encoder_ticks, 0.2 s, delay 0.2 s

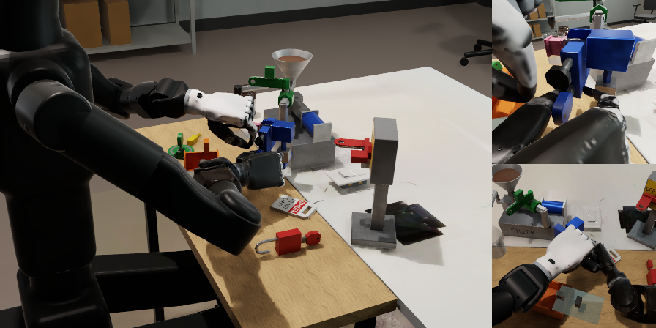R joints -50 -24 78 -7 50 19 -66, 471 19 97, 42 88 -23, 90 -44 -5, 22, tips 14 89 169, 14 129 188, 6 91 124, -9 97 116, -31 110 118. L joints -43 27 -54 -26 66 24 -32, 420 -16 137, 41 -36 -84, 60 -59 54, 0, tips -10 105 160, -12 135 165, -3 111 116, 11 112 111, 34 113 109. Camera -107 -1126 768, 37 79 -48, 91 -42 0
1484,1769,2936,1966,2621,2262,1292,22,14,89,169,14,129,188,6,91,124,-9,97,116,-31,110,118,1558,2357,1437,1755,2802,2318,1681,0,-10,105,160,-12,135,165,-3,111,116,11,112,111,34,113,109

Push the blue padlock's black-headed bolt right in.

1484,1769,2936,1966,2621,2262,1292,0,14,89,169,14,128,188,6,91,124,-9,97,116,-31,110,118,1551,2249,1422,1751,3048,2307,1466,0,-10,105,160,-12,134,165,-3,111,116,11,112,111,34,113,109
